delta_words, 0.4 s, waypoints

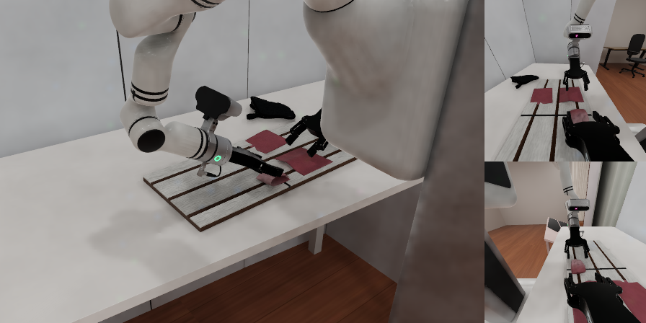R 141 503 935, -66 54 -52, -62 0 79, 63. L 58 517 868, 66 53 53, 62 0 -78, 63. Camera 576, 1 51 86, 100 -1 0

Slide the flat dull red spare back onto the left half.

R right 0 tipaway 0 open 1 L right 12 down 26 away 9 ccw 2 open 1
